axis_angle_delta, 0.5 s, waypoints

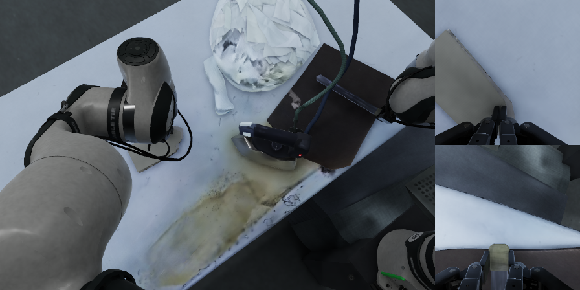R 308 -515 45, 0 -2 -100, -33 94 -2, 27. L 605 -16 23, 0 0 -100, 71 -71 0, 6. Camera 270 55 813, 27 -18 -95, -57 -82 0

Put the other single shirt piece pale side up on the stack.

right position: -6.6 -1.3 3.9; rotation: 0.05 0.01 1.00 21.1; gripper: 0.0
left position: 0.1 -0.4 -0.1; rotation: -0.69 0.50 0.52 0.3; gripper: 0.0
